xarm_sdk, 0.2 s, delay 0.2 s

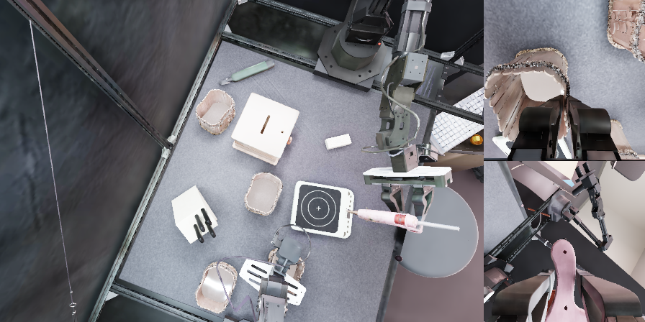R -177 26 306, -53 79 -33, -61 -8 79, 22. L 26 226 81, -2 -20 -98, 100 -8 -1, 2. Camera 135 148 914, 7 -20 -98, -94 -35 0
right.set_servo_cartesian([-176.6, 26.0, 306.2, 112.4, 31.4, -134.1])
right.set_gripper_position(351)
left.set_servo_cartesian([26.2, 226.0, 80.5, -179.6, 11.5, 85.6])
left.set_gripper_position(37)

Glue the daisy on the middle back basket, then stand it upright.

right.set_servo_cartesian([-176.6, 26.0, 306.2, 112.5, 31.5, -134.1])
right.set_gripper_position(0)
left.set_servo_cartesian([28.3, 228.1, 72.1, -180.0, 10.0, 85.5])
left.set_gripper_position(0)
